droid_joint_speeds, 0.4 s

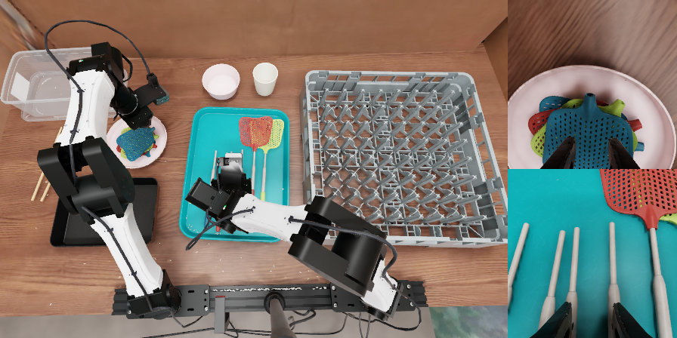R joints 60 123 73 -19 42 53, 324 87 36, 73 -6 -68, -3 -100 5, 24. L joints 11 134 120 -70 3 61, 472 338 90, 10 -4 -99, -76 -65 -5, 22. Camera 70 35 793, 33 0 -94, -2 -100 -1

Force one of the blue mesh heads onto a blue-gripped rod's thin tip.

[0.02, 0.02, 0.04, -0.03, 0.01, 0.03, 0.75, 0.00, 0.00, 0.00, 0.00, 0.00, 0.00, 0.77]
